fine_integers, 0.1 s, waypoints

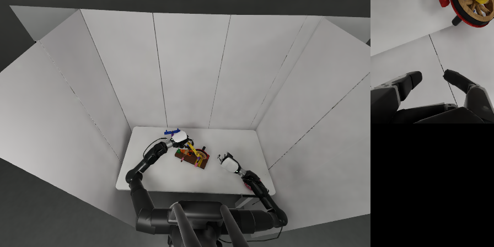R 415 -217 216, 89 11 -45, 7 93 35, 28, tips -8 125 177, -6 175 177, -9 119 109, -35 125 113, -59 129 105. L 472 5 254, -7 -62 -78, 47 -71 53, 17, tips 7 130 179, 7 170 177, 12 121 112, 39 124 115, 64 129 106. Camera -107 55 1200, 64 -1 -77, 1 -100 1
41540,-21727,21615,2926,20341,3283,2823,-827,12506,17682,-638,17518,17732,-895,11879,10857,-3456,12506,11306,-5865,12877,10540,47212,469,25352,24195,5709,-2927,1662,683,13046,17860,712,16998,17717,1177,12141,11202,3888,12443,11518,6396,12906,10579

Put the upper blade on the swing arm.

39360,-15506,22721,-2226,17287,2323,3421,-826,12511,17681,-637,17511,17730,-892,11881,10844,-3454,12507,11293,-5865,12877,10539,47163,535,25396,24172,5634,-2881,0,689,13012,17871,711,16996,17717,1177,12141,11200,3888,12443,11516,6395,12907,10576
